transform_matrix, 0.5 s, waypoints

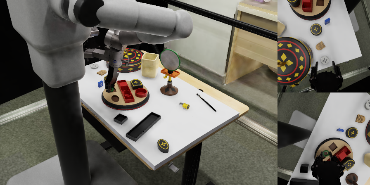R 229 32 66, -5 21 -98, 89 45 5, 28. L 330 354 59, -10 -32 -94, -96 29 1, 61. Camera -359 -932 783, 51 66 -55, 79 -61 0
right matrix: -0.450 0.892 -0.050 0.229 0.868 0.450 0.207 0.032 0.207 0.050 -0.977 0.066; gripper: 0.028
left matrix: -0.272 -0.957 -0.104 0.330 -0.901 0.291 -0.322 0.354 0.339 0.006 -0.941 0.059; gripper: 0.061

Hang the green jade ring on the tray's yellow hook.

right matrix: -0.128 0.958 0.256 0.279 0.855 -0.024 0.517 -0.005 0.502 0.285 -0.817 0.110; gripper: 0.000
left matrix: -0.273 -0.956 -0.105 0.330 -0.900 0.292 -0.322 0.354 0.339 0.006 -0.941 0.059; gripper: 0.062
